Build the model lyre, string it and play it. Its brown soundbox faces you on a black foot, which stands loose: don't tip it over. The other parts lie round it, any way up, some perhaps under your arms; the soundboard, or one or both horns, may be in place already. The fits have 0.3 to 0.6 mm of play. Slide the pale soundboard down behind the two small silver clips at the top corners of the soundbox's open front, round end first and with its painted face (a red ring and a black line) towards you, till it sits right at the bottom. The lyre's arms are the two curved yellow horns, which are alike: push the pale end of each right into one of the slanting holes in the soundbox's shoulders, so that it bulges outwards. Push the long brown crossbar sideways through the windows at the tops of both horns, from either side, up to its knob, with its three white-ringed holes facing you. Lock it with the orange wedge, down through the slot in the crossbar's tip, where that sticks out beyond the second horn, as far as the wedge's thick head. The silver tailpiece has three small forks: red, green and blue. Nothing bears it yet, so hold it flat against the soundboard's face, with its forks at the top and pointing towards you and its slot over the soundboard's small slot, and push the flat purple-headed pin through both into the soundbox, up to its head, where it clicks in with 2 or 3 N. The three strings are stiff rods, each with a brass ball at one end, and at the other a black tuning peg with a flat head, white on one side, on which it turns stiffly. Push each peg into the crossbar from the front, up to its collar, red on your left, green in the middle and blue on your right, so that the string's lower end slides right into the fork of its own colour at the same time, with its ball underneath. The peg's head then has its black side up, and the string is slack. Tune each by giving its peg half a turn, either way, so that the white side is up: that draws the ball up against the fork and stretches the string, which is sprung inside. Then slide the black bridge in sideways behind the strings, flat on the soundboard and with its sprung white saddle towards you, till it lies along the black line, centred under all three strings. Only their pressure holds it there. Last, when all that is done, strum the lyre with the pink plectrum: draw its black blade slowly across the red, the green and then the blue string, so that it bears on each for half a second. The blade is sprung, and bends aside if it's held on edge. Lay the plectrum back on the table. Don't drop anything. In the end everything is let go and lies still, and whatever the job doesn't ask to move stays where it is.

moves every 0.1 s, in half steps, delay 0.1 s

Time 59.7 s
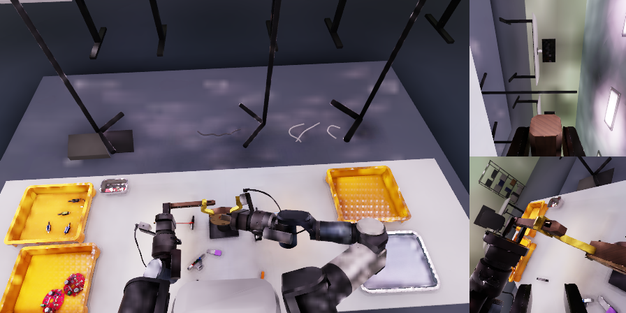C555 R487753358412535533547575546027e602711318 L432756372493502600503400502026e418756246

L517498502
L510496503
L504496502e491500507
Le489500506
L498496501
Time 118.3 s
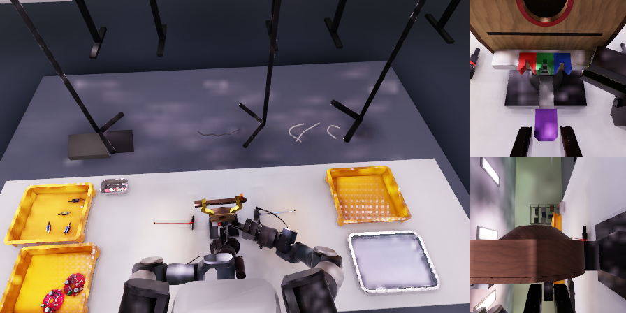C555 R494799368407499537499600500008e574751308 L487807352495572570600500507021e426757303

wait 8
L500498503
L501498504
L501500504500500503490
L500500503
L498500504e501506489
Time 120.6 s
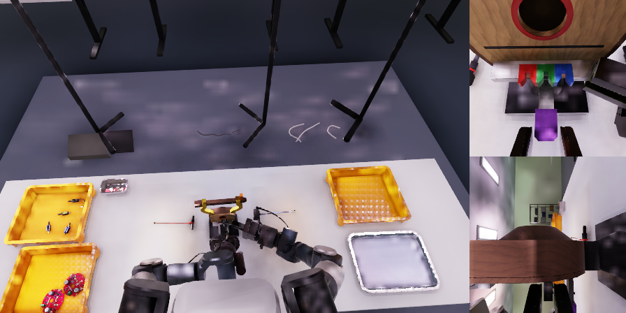C555 R494799368407499537499600500008e575751309 L487806355494572569600502507021e427757302

L498502504
L498502504
R496500498500500500491 L499500506
R497500500500500500490 L499500506
R499500498500500500495 L499500506
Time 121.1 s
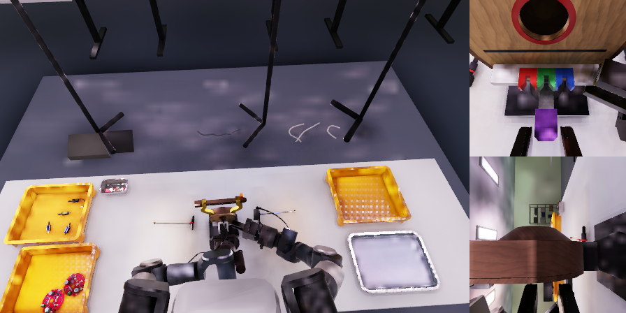C555 R494800369407499537500600501014e575751309 L487806356494572569600502507021e427758301

L499500506
L499500506
L499500506
L499500506e501504492
L499500506e501504492
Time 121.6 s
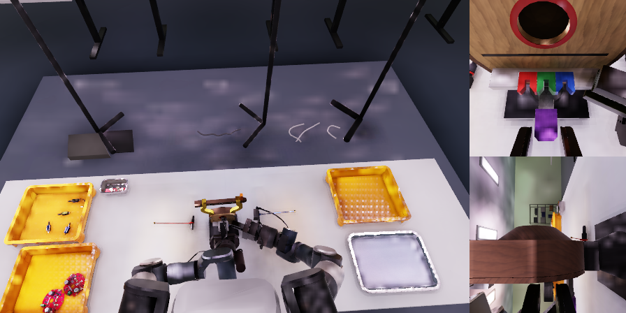C555 R494800368407499537500600501011e575751309 L487806357494572569600502507021e427757302

hold
L498500504
L499498506
L498498507
L499498508
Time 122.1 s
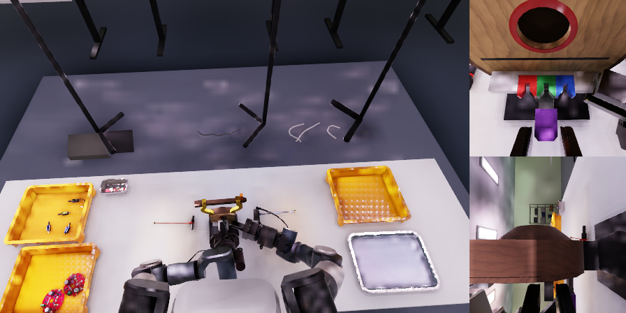C555 R494800368407499537500600501011e575751309 L486806358494572569600502507021e427758301

L499498508
L499498508
L501498507
L501498507
L499498508
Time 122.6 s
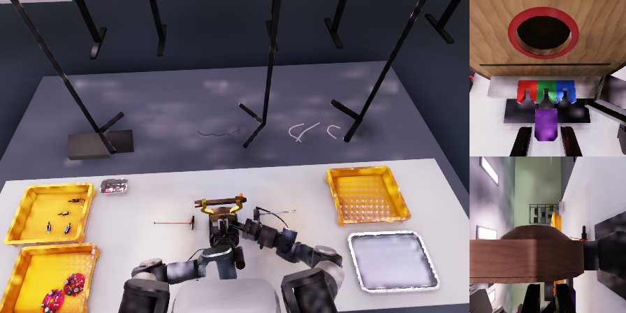C555 R494800368407499537500600501011e575751309 L486806359494572569600502507022e427758301

L499498508
L500500500
hold
hold
hold
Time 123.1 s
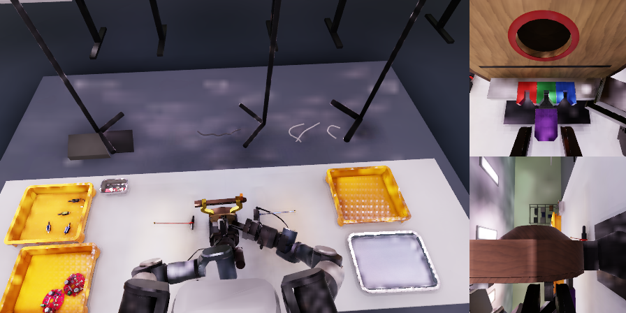C555 R494800368407499537500600501011e575751309 L486806359494572569600502507022e427757301

hold
L500500503
L499500506
L499500506
L501500504
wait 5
L499500506
L498498507
L498498507
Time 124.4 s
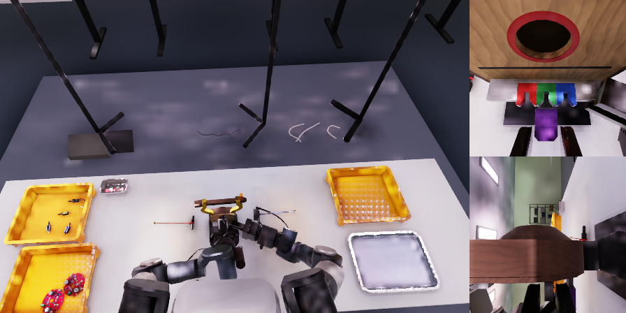C555 R494800368407499537500600501011e575751309 L486806360494572569600502507022e428757302

L498498507
L496496508
L500500500
hold
hold
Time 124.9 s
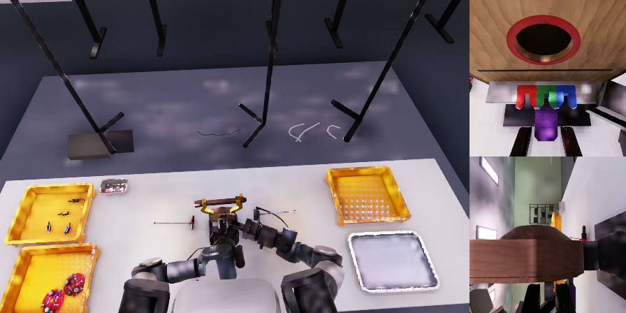C555 R494800368407499537500600501011e575751309 L486806360494572569600502507022e427757302

hold
hold
hold
L500500503
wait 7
L498500504
L499500506
L498500507
L500500500
L500500500
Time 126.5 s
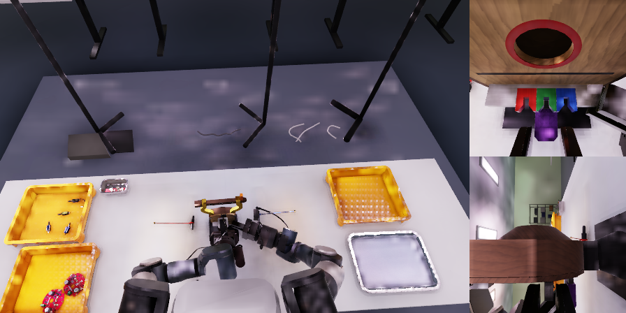C555 R494800368407499537500600501011e575751309 L486806361494572569600502507022e428757302

hold
hold
hold
L500500503
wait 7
L500500503
L499500506
L500500500
L500500500
hold
hold
hold
L500500500
hold
hold
hold
hold
hold
hold
L500500503
L499502506
L499502506
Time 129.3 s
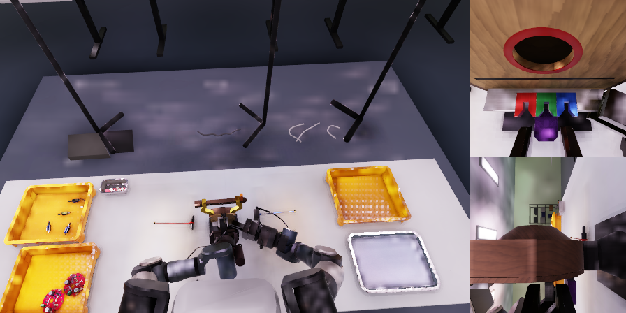C555 R494800368407499537500600501011e575751309 L486807362494572569600502507022e428757302

L500500500
L500500500
hold
hold
hold
L500500503
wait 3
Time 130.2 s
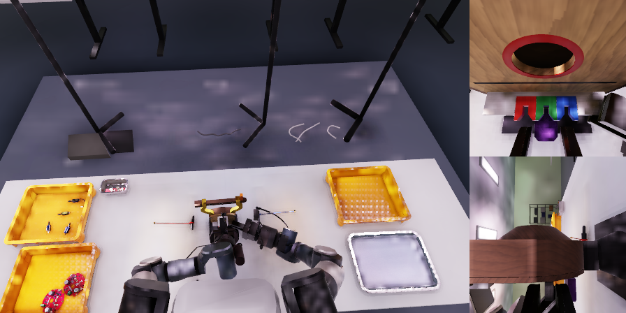C555 R494800368407499537500600501011e575751309 L486807363494572569600502507022e428757303

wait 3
L498500501
L500498503
L500498503
L501500504
L499500506
L500500503
L500500500
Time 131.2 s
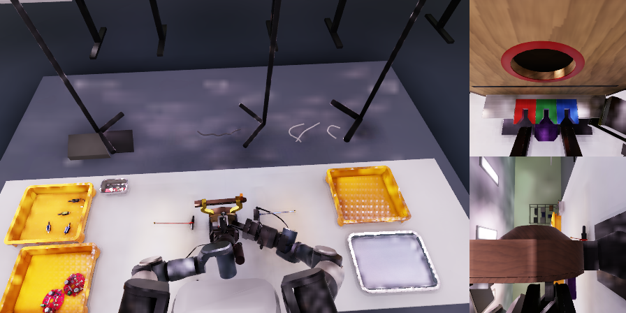C555 R494800368407499537500600501011e575751309 L486807363494572569600502507022e428757303

hold
hold
hold
L500500500500500500514
L500500500500500500507
L500500500500500500505
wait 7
L502484483
L504468466
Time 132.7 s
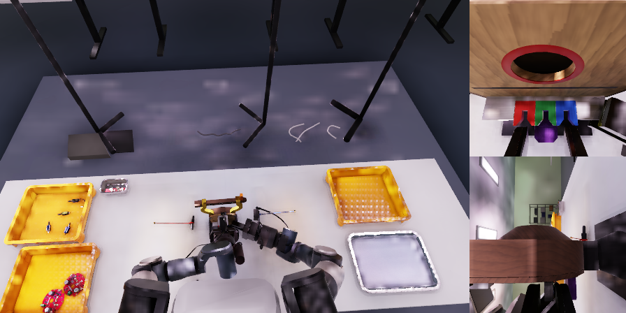C555 R494800368407499537500600501011e575751309 L486806363493572569600502507029e427757303

L491494453
L473526447
L462544459
L463544473
L468536485e474504470
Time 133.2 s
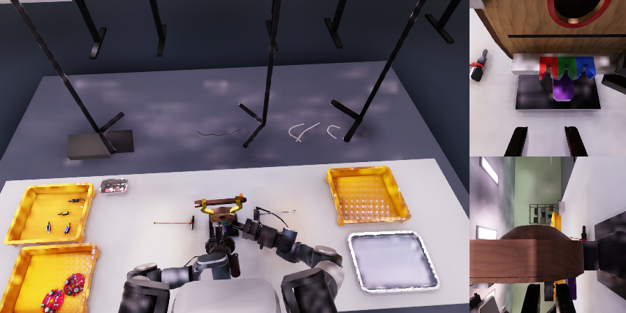C555 R494800368407499537500600501011e575751309 L481809353494572569600501507029e422758297

L474530487e482504474
L485516494
L493504498
hold
hold
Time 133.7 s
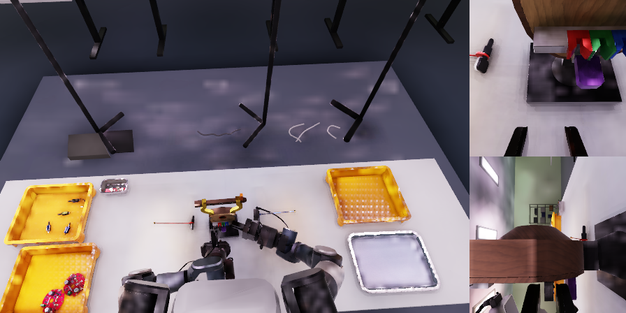C555 R494800368407499537500600501011e576750308 L477813351494572569600502507029e419759293

R521500491
R543500484
R544502485482504499500
R535502490464508500500
R526500494453510502500
R520502499443514502500
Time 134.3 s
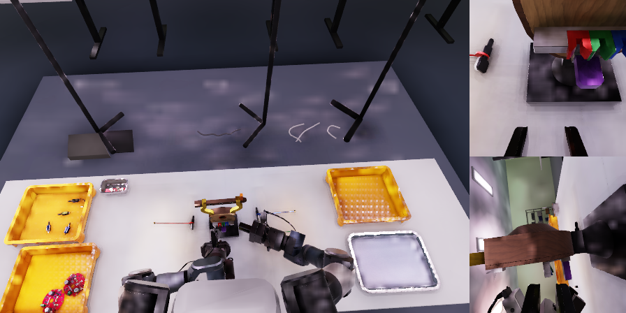C555 R503800366409506540499598482011e585746305 L477813351494572569600502507029e419759293

R517500502440516502500
R520502499443518502500
R520500499444520501504
R519502498443520502500
R519502498444524504500
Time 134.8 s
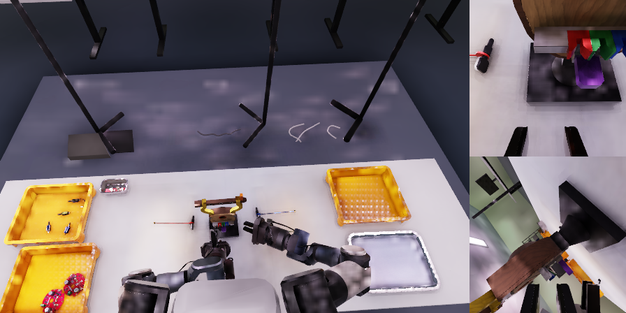C555 R509801366416529546489574434014e596737305 L477813351494572569600502507029e418759293

R517500499446526502500
R518500493447528501500
R518500493448528498500
R517500489449532500500
R517500486450534499500
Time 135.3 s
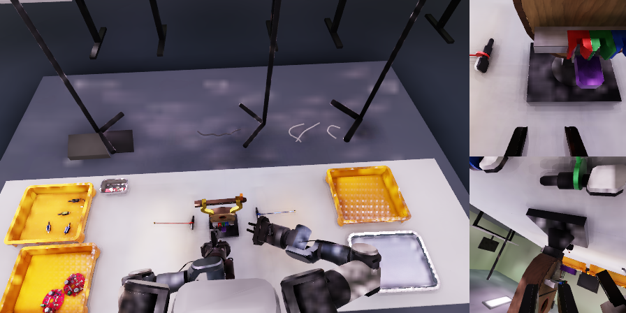C555 R514802365428553545468533411015e601732303 L477813351494572569600502507029e418759293

R517504479450538499505
R515504480452540497505
R515504478455542495500
R514504479458542492500
R511506476463544492500
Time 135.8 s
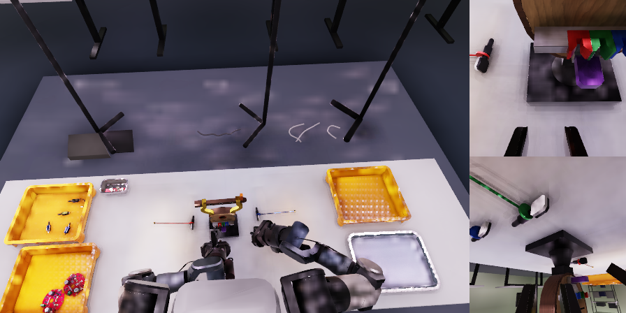C555 R519804360448576539436495423019e599739294 L477813351494572569600502507029e418759293

R511506476466546489500
R507510474468548485500
R504510479472550484500
R500508484478548485500
R500510487481546482500
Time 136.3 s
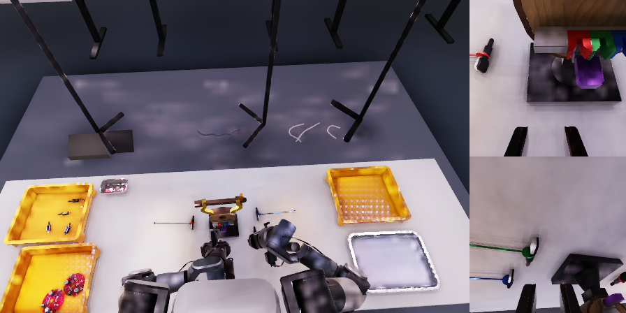C555 R523807353476592531407488464019e590748294 L477813351494572569600502507029e418759293

R497508492486536486500e466508540
R493508498491526489500e482494545
R499516506498514491500
R496524508500506497500
R498518504e501492517
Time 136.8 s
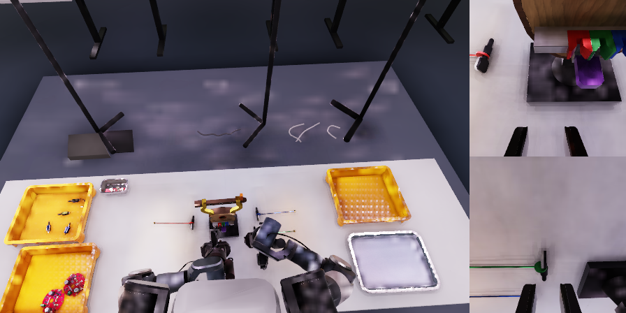C555 R523811352494596526401496490019e582751300 L477813351494572569600502507029e418759293

R498506501e505490516
R500498503
hold
hold
R499512508
R502526516
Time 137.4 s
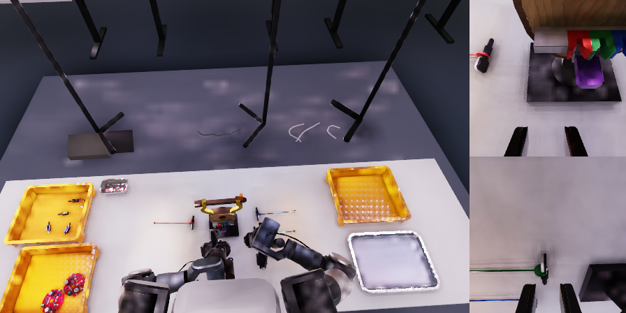C555 R523812352494596526400496491019e582750302 L477813351494572569600502507029e418759293

R502538522
R502546524e496488527
R499542518e498488530
R501532514
R498524507
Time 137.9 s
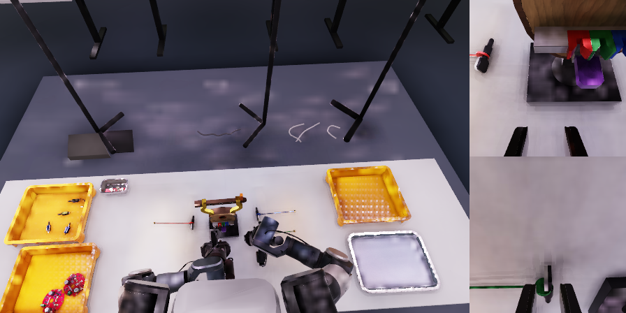C555 R524822357494596526400496491019e581749306 L477813351494572569600502507029e418759293

R497518505
R497512505
R498510504
R497506502e500494513
Re502492512
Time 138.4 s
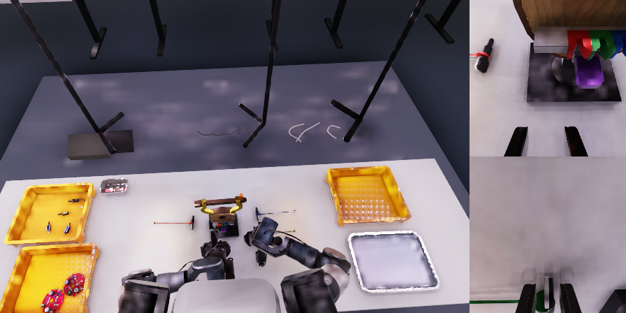C555 R523826358494596526400496491019e579750306 L477813351494572569600502507029e418759293

R500498503500498500481
R501500502500500500481
R501500502500500500494
R500500500500500500493
R500500500500500500493
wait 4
R500478500 L477500500507502499500
R500456500501500502493 L456500502514504499500
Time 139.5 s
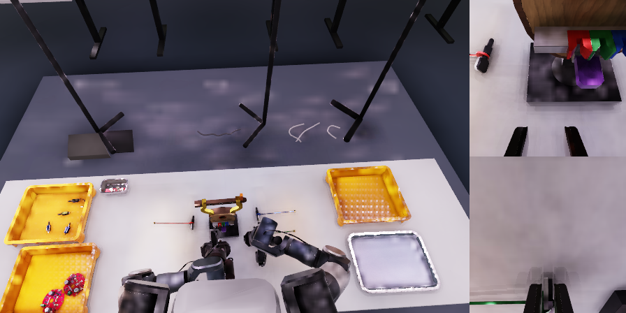C555 R524826358494597525400496491008e581748307 L476813351494571570600501507029e417758293

R488440502512502524493 L423504500516506498495
R483438498519504543493 L408502500517508496495
R475426482517504550493e577466446 L394508505520508499495
R458408477515502557493e570462447 L398512513522508498500
R447396476511498558493 L422520527517506499500
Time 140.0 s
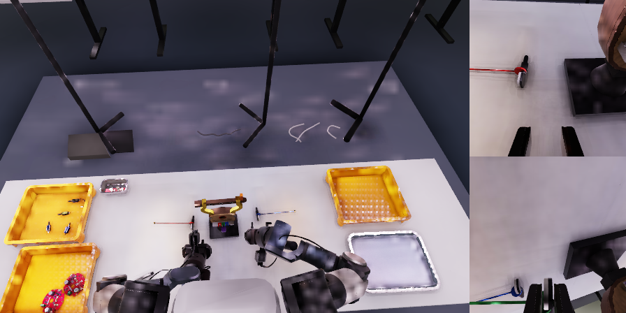C555 R517808357464586537407465491008e593742300 L455813353501557582600497501023e399750287

R446396471505500555493 L453526535513506500500
R440394476501498553493 L482520535508504501500
R439396475498496552493 L492516532e512510503
R438394480495494555493 L503506520e510508500
R437396481491490556493 L499502506
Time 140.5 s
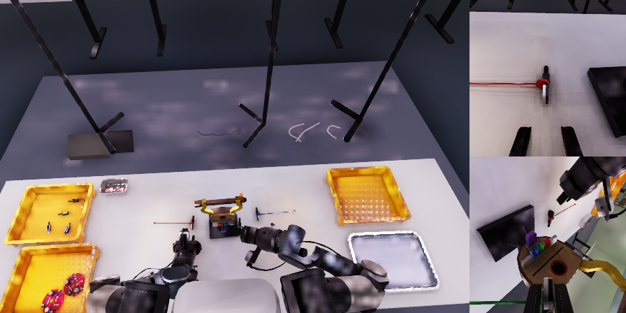C555 R501780351425555538437423488008e603735293 L446818360504550586600497497023e395748287

R447416491492490547493
R460438498490492539493
R477464500493494523493
R488480504497496512493e496440565
R488484502497496512493
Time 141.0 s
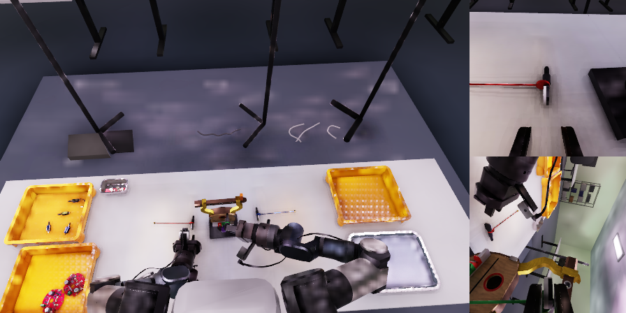C555 R490762349408527529470405493008e604723307 L446818361504550586600497497023e395748286

R488484502499494511493
R484480505493492521493
R482474512491490530493
R486482514492488529493
R490490516493488526493
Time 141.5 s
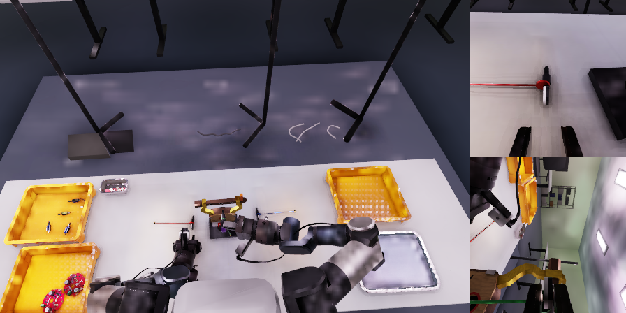C555 R486756351403509522491400499008e600714320 L446818361504550586600497497023e395748286

R492496522497492512493
R494500528
R495498517
R497500502
hold
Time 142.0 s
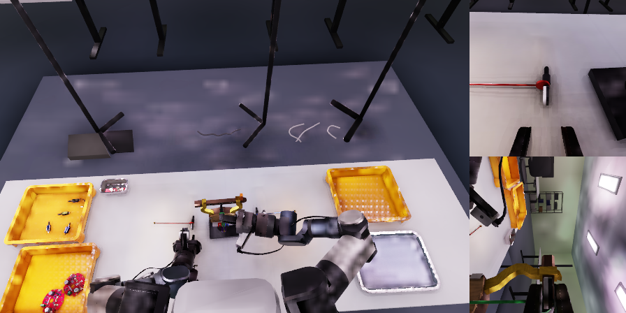C555 R485756356402501518499400501008e595714325 L446818361504550586600497497023e395748286

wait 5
R500500503500500503493
R501500504
R502500503
R501500504
R502500506
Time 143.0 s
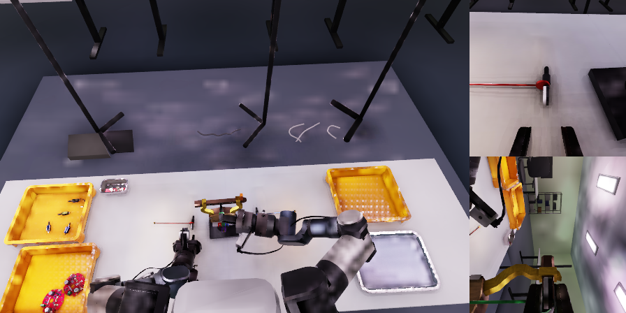C555 R485756356402500517500400501008e594714326 L446818361504550586600497497023e395748286

R501500504
hold
R500498503
R501500504
R499500506
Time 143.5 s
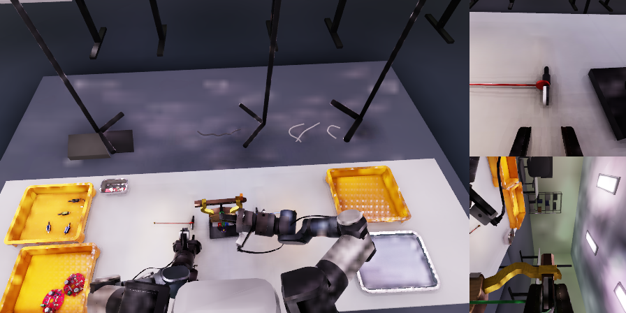C555 R485756357402500518500400501008e594714326 L446818361504550586600497497023e395748286

R499500506
R499498506
R501500504
R499500506
R499500506
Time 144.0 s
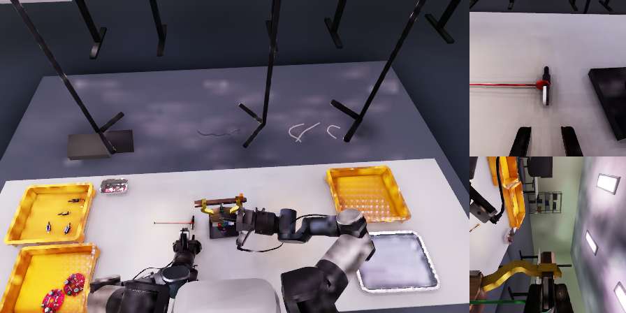C555 R485756358402500518500400501008e593714326 L446818361504550586600497497023e395748286

hold
R500500503
R498500504
R499500506
R501500504
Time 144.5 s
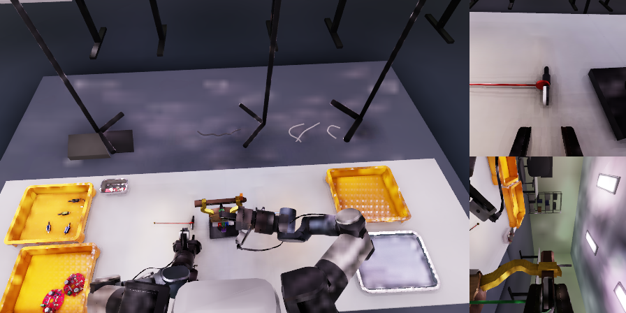C555 R485756359402500518500400501008e593714327 L446818361504550586600497497023e395748286

R501500504
R499500506
R499500506
R499500506
R499500506
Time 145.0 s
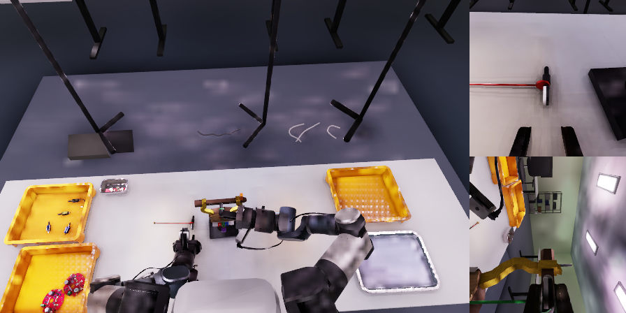C555 R485756360402500518500400501008e592714327 L446818361504550586600497497023e395748286

R499500506
R501500504
R501500504
R499500506
R499500506
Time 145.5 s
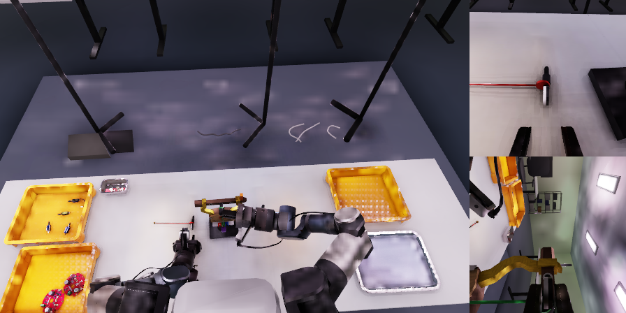C555 R485756362402500518500400501008e592714328 L446818361504550586600497497023e395748286

hold
R500500503
R499500506
R499500506
R500500500
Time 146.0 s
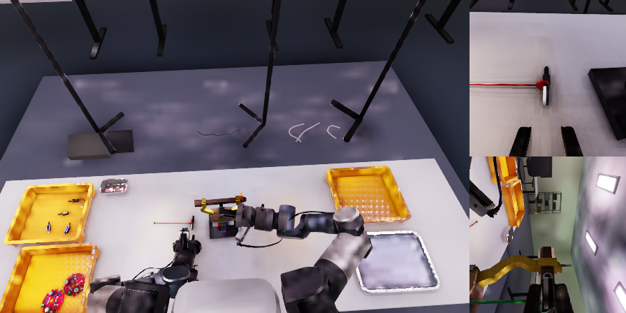C555 R485756362402500517500400501008e592714328 L446818361504550586600497497023e395748286

hold
hold
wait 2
R501500502500500500514
R500500503500500500509
R500500503500500500505
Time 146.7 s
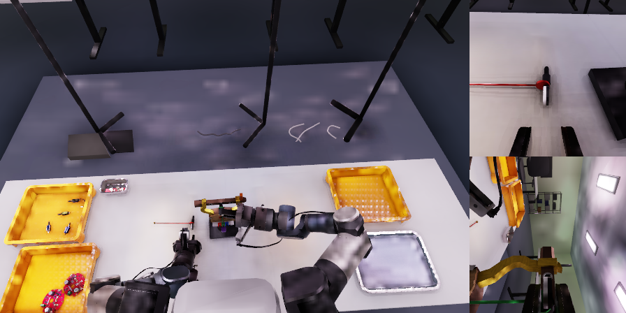C555 R485756362402500517500400501014e592714328 L446818361504550586600497497023e395748286

hold
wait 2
R500500500500510500500
R500500500500522500500
R502502499497528500500
R502502499497532500500
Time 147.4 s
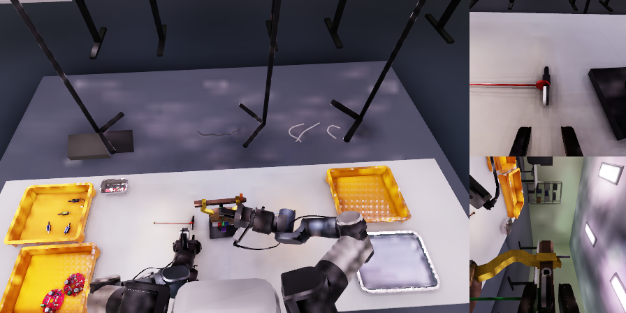C555 R485755363404500528500400500017e594718324 L446818361504550586600497497023e395748286

R502502499497530500500
R502502496494528502500
R502500499497526502500
R499502496497524502500
R500502497496530501500
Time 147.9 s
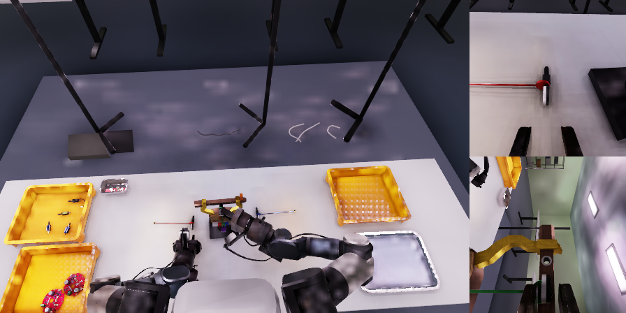C555 R485755364415500553499400499017e596732311 L446818361504550586600497497023e395748286

R500500497496536501500
R499500498497546502500
R498504497498554501500
R497504492496554501500
R498502494497554502500
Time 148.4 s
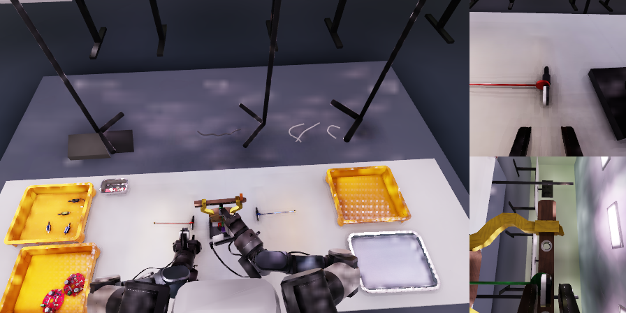C555 R486755365445501583498400499017e585747304 L446818361504550586600497497023e395748286

R498502497497550502500
R498504497497546500500
R500502497500538500500
R499502496498528501500
R499504498497520500500
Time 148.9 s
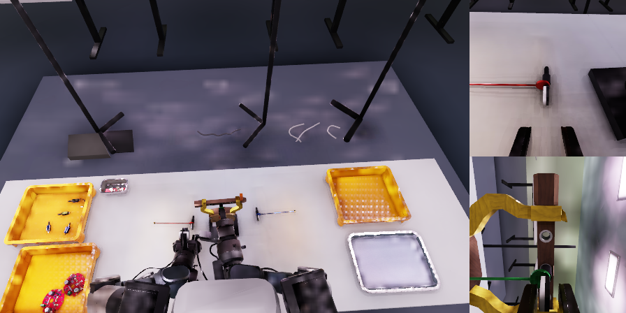C555 R486755365484501599499400501017e561760295 L446818361504550586600497497023e395748286

R500502500500516500500e464504506
R502502499500510500500e480500511
R496496498
hold
hold
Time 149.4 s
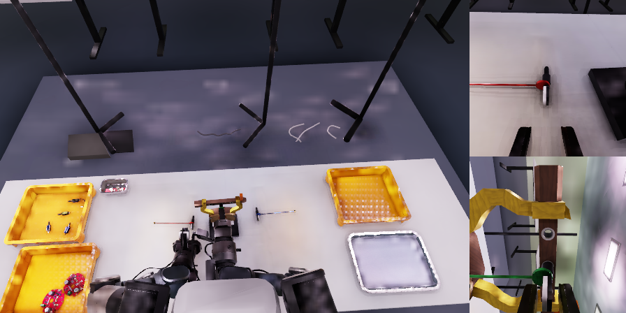C555 R486756365493502600499400502017e554762294 L446818361504550586600497497023e395748286

hold
R499500498503498500500
R498500497
R499502498503498500500
R499500498502498503500
hold
Re504496512
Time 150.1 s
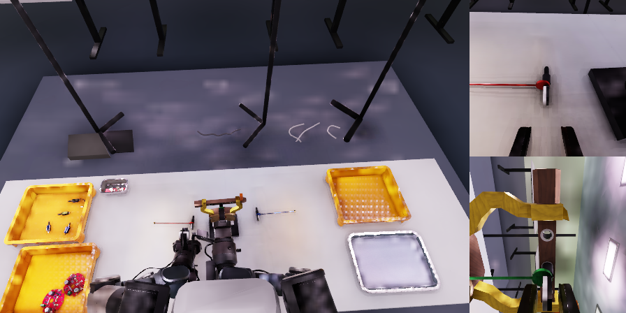C555 R486756364492500600500400500017e555761295 L446818361504550586600497497023e395748286

R499502498503498500484e503496513
R498502501503498500484
R500500500500500500493
R500500500500500500493
R500500500500500500493
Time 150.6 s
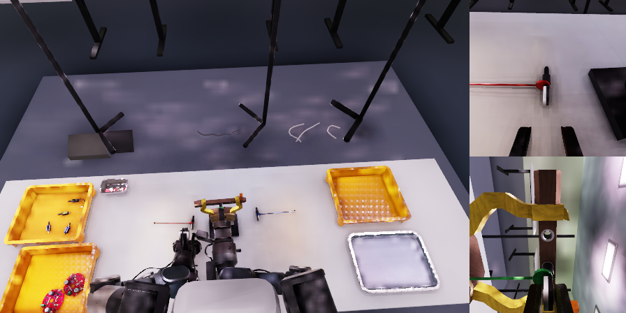C555 R486756364492499600500400499008e555761296 L446818361504550586600497497023e395748286

R500500500498500514493
R500500500497500528493
R500500503496500547493
R500500503496500559493
R500500503493500572493
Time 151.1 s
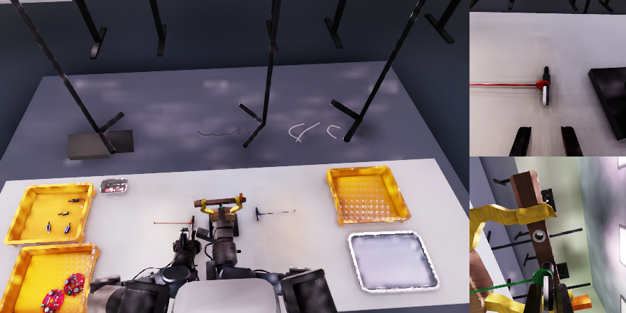C555 R486756364491500600528404502008e555761295 L446818361504550586600497497023e395748286

R500500503493500585493e498500501
R500500503493500587493e500500503
R501500504493500585493
R502500503493500587493
R501500502493500587493
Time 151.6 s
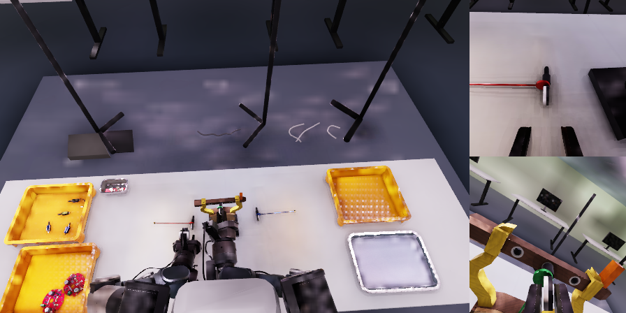C555 R485756365491499600589456507008e555762293 L446818361504550586600497497023e395748286

R501500502493500587493e499500498
R501500502491500589493e500500503
R501500502493500587493
R501500502493500587493
R500500500493500587493
